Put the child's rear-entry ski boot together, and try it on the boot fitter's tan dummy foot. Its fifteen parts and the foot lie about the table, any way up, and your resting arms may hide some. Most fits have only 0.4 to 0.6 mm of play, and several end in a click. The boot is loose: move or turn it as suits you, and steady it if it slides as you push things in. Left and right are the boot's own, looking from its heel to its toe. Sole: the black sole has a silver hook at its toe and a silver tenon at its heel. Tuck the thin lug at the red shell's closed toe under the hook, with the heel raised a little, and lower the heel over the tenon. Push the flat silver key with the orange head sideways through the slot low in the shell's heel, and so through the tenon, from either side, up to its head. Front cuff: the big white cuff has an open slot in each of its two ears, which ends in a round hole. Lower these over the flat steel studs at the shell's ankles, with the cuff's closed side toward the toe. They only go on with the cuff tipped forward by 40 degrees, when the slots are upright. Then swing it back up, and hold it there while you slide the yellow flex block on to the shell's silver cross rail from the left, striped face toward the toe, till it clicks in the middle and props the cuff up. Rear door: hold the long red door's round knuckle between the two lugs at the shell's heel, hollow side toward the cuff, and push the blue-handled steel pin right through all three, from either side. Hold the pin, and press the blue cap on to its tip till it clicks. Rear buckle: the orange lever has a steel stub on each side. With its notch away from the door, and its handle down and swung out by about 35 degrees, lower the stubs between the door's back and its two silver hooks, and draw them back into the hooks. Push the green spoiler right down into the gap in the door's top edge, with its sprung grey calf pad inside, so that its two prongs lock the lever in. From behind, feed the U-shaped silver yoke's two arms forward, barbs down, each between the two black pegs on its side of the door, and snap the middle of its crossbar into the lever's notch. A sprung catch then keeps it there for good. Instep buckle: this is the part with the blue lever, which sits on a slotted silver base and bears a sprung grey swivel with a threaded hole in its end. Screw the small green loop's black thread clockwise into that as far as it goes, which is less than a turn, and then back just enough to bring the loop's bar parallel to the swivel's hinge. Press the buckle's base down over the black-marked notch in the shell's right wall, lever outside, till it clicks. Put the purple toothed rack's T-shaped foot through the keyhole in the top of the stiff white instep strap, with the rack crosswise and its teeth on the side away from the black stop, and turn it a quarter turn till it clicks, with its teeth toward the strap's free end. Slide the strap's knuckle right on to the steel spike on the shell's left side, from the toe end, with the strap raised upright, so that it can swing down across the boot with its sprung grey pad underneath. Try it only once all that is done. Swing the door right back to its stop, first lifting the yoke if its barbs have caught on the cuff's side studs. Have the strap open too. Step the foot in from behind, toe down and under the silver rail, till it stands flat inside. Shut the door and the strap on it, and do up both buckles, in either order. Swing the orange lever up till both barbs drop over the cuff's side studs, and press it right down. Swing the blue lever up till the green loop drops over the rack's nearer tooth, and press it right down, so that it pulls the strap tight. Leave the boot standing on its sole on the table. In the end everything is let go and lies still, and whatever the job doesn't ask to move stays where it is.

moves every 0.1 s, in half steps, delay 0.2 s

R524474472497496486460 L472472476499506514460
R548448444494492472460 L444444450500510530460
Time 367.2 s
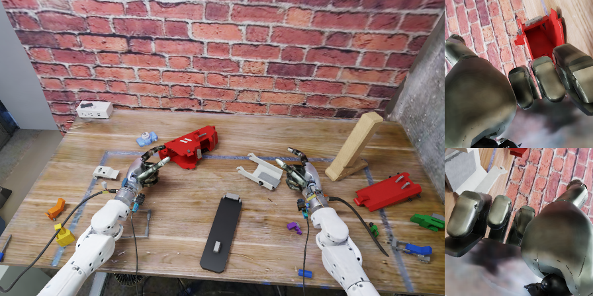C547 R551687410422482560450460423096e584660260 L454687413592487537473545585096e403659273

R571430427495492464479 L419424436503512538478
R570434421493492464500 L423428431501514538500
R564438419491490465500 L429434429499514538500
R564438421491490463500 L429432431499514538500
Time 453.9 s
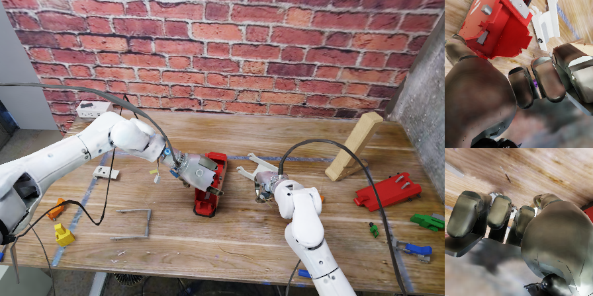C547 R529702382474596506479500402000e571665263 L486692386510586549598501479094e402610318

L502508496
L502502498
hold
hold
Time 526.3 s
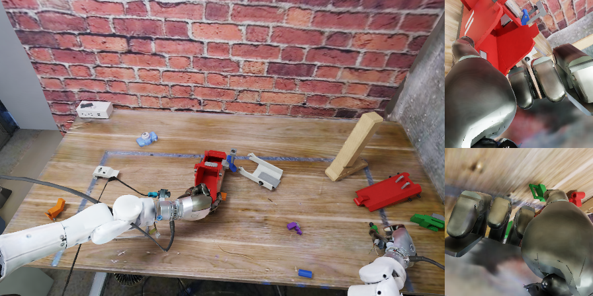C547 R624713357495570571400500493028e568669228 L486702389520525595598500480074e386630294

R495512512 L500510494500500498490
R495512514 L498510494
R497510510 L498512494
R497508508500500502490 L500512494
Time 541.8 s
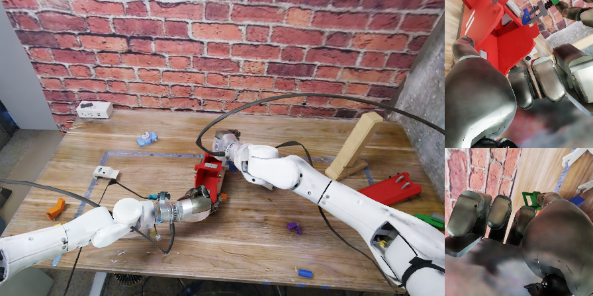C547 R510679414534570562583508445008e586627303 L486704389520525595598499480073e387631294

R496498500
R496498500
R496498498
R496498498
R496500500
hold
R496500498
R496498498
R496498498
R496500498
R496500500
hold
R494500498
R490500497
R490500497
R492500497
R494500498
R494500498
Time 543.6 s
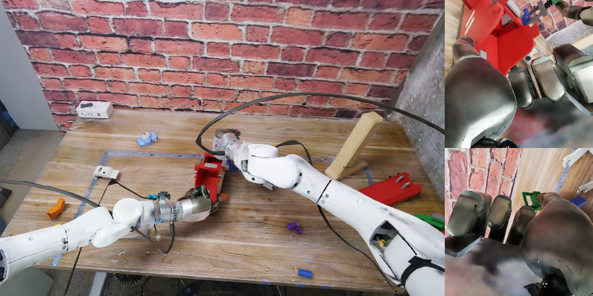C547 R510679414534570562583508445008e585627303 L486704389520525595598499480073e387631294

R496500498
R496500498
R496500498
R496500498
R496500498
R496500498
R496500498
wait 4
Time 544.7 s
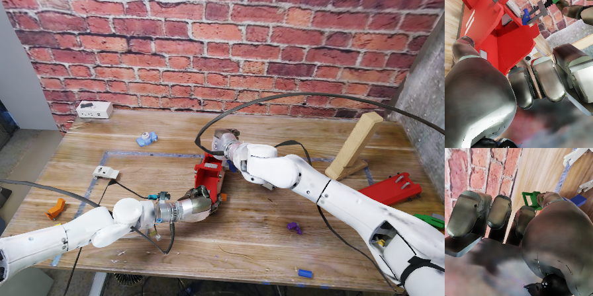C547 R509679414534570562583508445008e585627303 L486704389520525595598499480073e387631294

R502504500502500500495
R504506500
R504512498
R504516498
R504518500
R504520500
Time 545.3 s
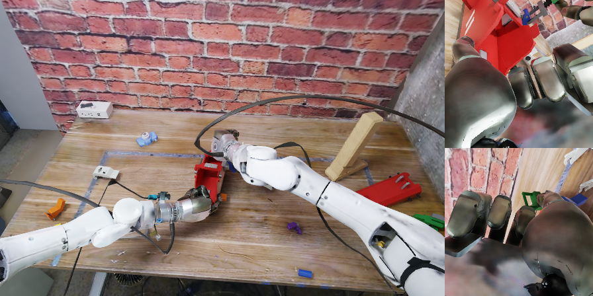C547 R509680414534570563583509445008e585628303 L486704389520525595598499480073e387631294

R506516498
R506514498
R508514495
R508514495
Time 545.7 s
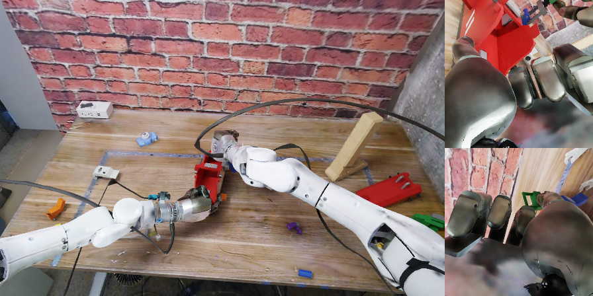C547 R509680415533569564583510446008e585629302 L486704389520525595598499480073e387631294

R508514495
R508514495
R508514495
R506514498
R506512498
R508512497
R508512497
R508512497
R508512497
R508504497
R508494497
R508496497
R504498498
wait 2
R504498500
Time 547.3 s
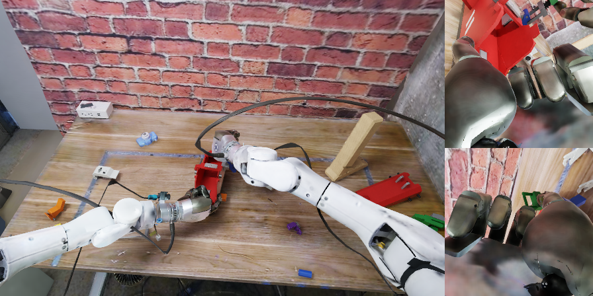C547 R510680414534570563583509445008e586628302 L486704389520525595598499480073e387631294

R504498500
R502498502
R502502502
R502506502
R502510502
R502506504
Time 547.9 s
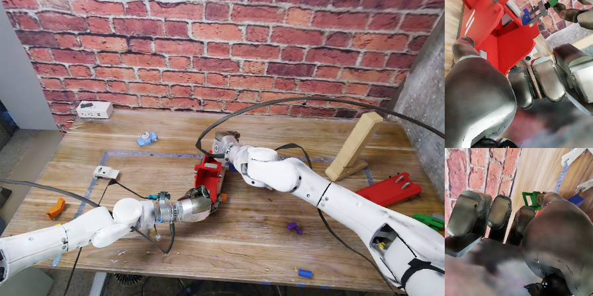C547 R510681414534570563583509445008e586629302 L486704389520525595598499480073e387631294

hold
hold
hold
hold
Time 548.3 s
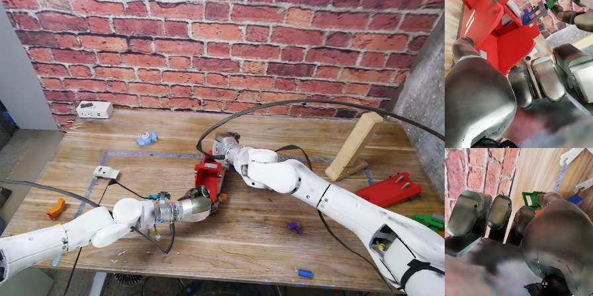C547 R510682414535570562582509444008e583630302 L486704389520525595598499480073e387631294

R500500502502516500495
R500500502500530500495
R496500500498538500495
R496500502498538500495
R496500502500538500495
R496500502498538502495
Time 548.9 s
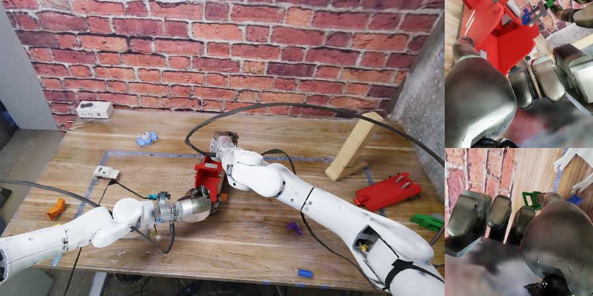C547 R510682414548570553568508428008e576633304 L486704389520525595598499479073e387631294

R496500502498540502495
R496500502498540500495
R496502502498538500495
R496500502498538500495
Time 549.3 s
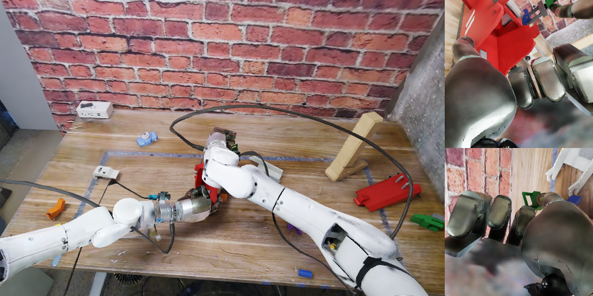C547 R510682414560571538546508412008e562635307 L486704389520525595598499479073e387631294

R496500502498538500495
R496500502498540502495
R496500502498540502495
R496500500496538500495
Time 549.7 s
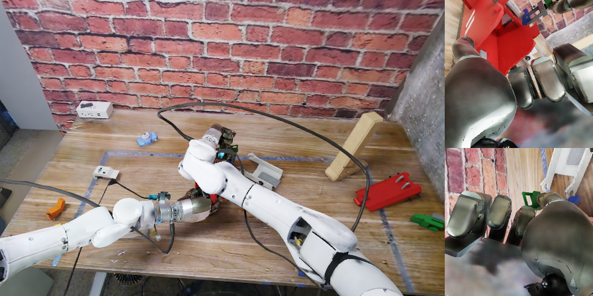C547 R509682415568571520522507403008e544632309 L486704389520525595598499479073e387631294

R496500500498522500495
R498500498498508500495
hold
hold
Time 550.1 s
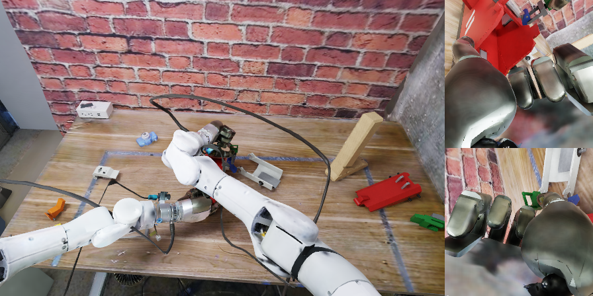C547 R509682415570571508505506400008e529626309 L486704389520525595598499479073e387631294

hold
hold
hold
hold
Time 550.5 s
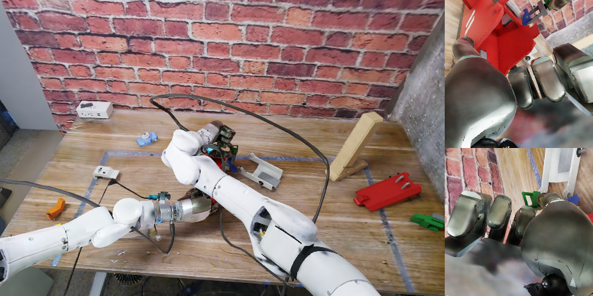C547 R509682415570571508505506400008e529625309 L486704389520525595598499479073e387631294

hold
R498500500500500500514
R498500500500500500513
R498500500500500500508
R498496502
R496496502
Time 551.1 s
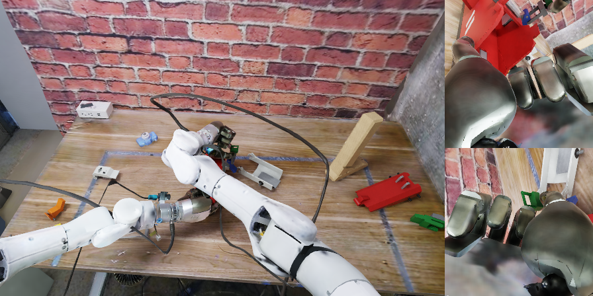C547 R510683415570571506504505400016e529625309 L486704389520525595598499480073e387631294

R496496502
R494494502502500500511
R492490503502500500511
R492490505502498502506
R496492504
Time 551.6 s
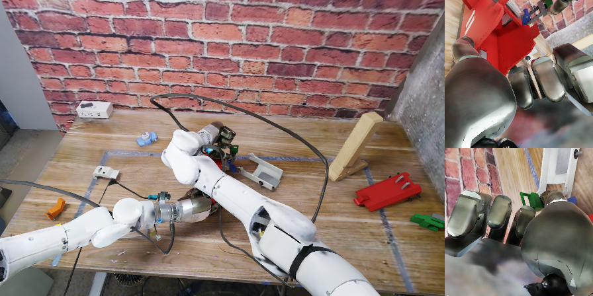C547 R509683414570571506504505400025e528625309 L486704389520525595598499480073e387631294

R498494506
R500498504
R500496504
R498496504
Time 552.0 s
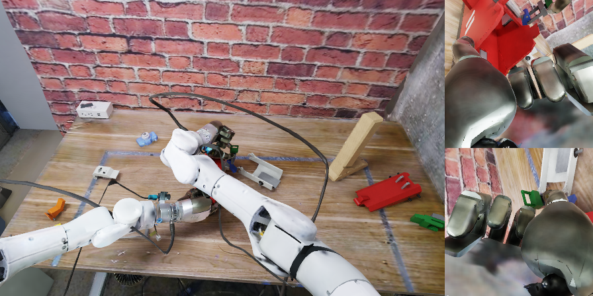C547 R509682414570572507504505400025e529625309 L486704389520525595598499480073e387631294

R498496504
R500496504
R498496504
R500496504
R498496504
R498496504
R498496504
R498496504
R498496504
R470460496502494500500
R441422490500490500500
R439394488500476504520
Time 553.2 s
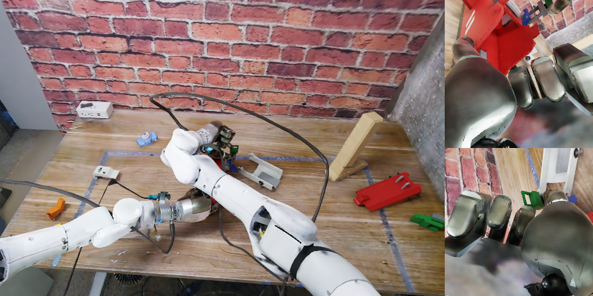C547 R506680413570571506506503400025e532625310 L486704389520525595598499480073e387631294

R453388491503462508520
R488426495504476504511
R507448491500480502500e600400553
R489484463485472511500e633366564
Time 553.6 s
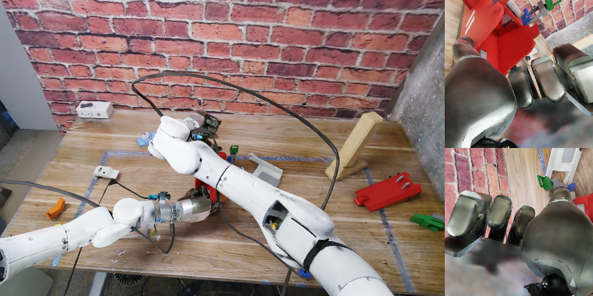C547 R500660413569570521523507403044e540622313 L486704389520525595598499480073e387631294

R541452481498462496500e675356565
R592444499501462490500e679384535
R587450506503464492500
R542458499502462500500
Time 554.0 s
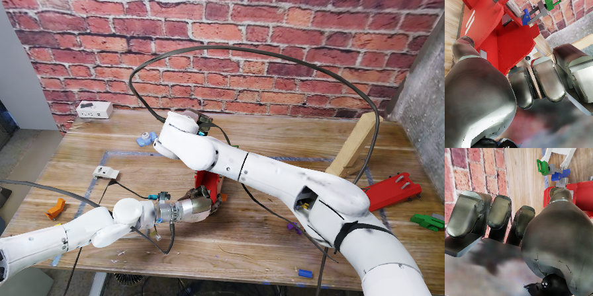C547 R497659405557577528545499410044e557613317 L486704389520525595598499480073e387631294

R527468492500462504500
R532470494498462506500
R532468494498462506500e586460470
R534466496500464504500e576458468
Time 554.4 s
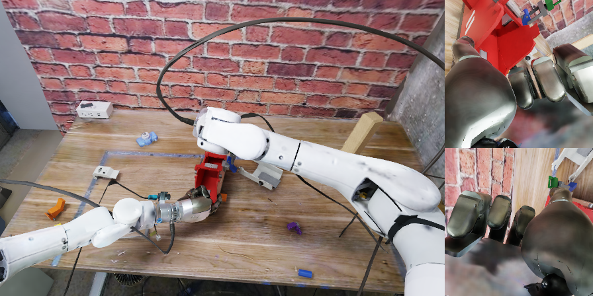C547 R501654403545579541568499427044e578605315 L486704389520525595598499480073e387631294

R534466496500464502500
R532470494498464504500
R532468494498464504500
R534470496498466504500
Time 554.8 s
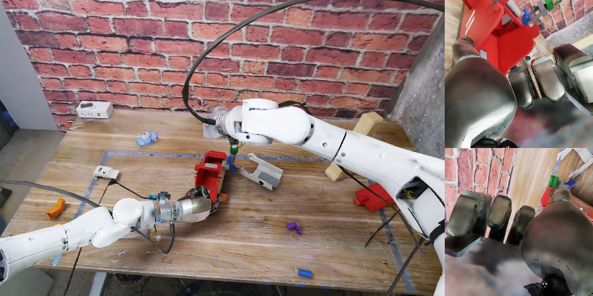C547 R505650400530582549586500448044e591598309 L486704389520525595598499480073e387631294

R532470496496464504500
R530470496498464504500
R530472500498466504500
R528476498496464504500
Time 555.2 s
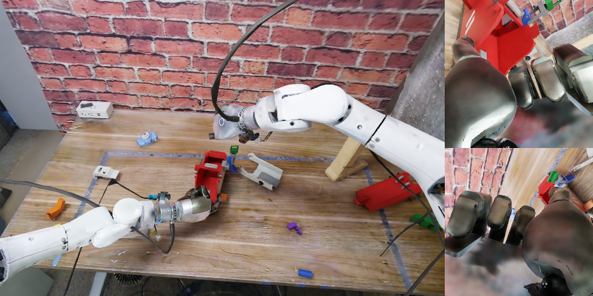C547 R510646397511585552597501476044e597593306 L486704389520525595598499480073e387631294

R519510515496470504500
R510542529498478504500
R497546518498486502500
R493558515496492500500
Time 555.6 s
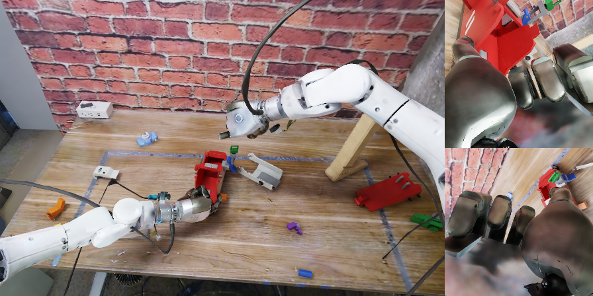C547 R514649400499586552600504495044e595591307 L486704389520525595598499480073e387631294

R488562525
R488568527
R487552515
R489542513
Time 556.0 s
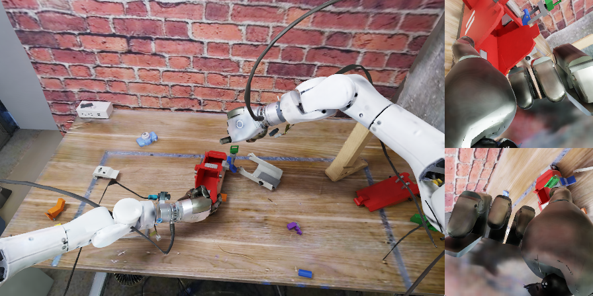C547 R513660405498586551600504497044e591595310 L486704389520525595598499480073e387631294

R491536515
R493536515
R493530511
R493524509
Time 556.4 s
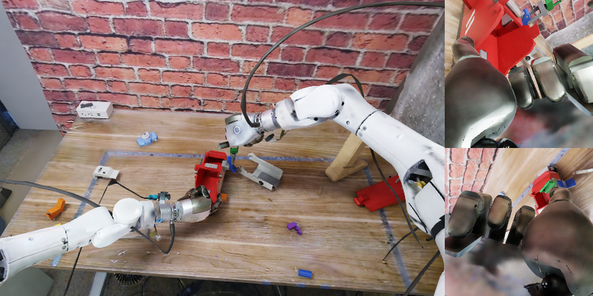C547 R512666408498586550600504497044e587597312 L486704389520525595598499480073e387631294

R492520507
R494518504
R494516504
R494516504
